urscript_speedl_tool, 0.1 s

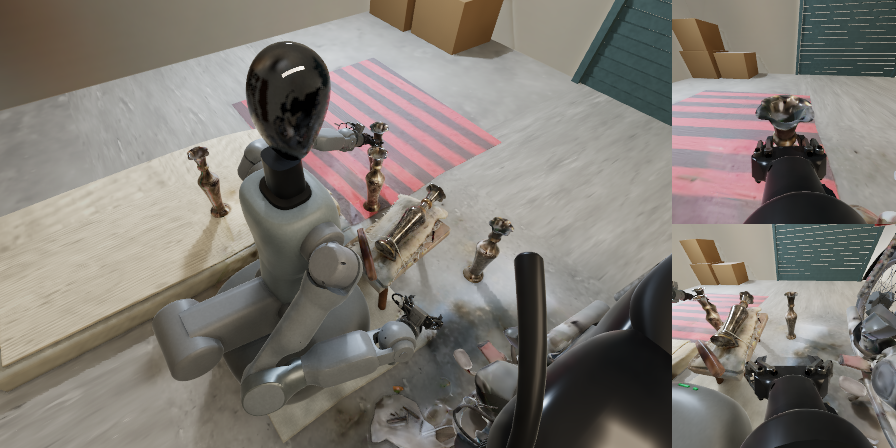R 303 1073 521, 49 59 63, 77 5 -64, 97. L 229 1179 1525, 62 50 60, 70 0 -72, 52. Camera 1479, 0 78 63, 100 0 0

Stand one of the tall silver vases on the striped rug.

speedl(in_tool([0.000, 0.000, 0.000, 0.00, 0.00, 0.00]), a=5) # right
rq_move(0) # right
speedl(in_tool([-0.014, 0.002, 0.011, 0.04, -0.01, -0.02]), a=5) # left
rq_move(228) # left
